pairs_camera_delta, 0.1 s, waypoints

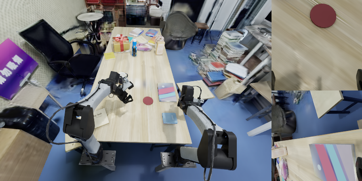R 362 39 805, 42 -19 89, -18 94 28, 98. L -58 39 803, 53 30 80, 58 56 -59, 98. Camera 802, 3 -64 -77

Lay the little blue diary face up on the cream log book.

R: position x=+45 y=+42 z=-30 rotation rx=-3.4 ry=+3.2 rz=+4.2 grip=+1 | L: position x=+52 y=+28 z=+5 rotation rx=-1.0 ry=-0.1 rz=+6.6 grip=+1
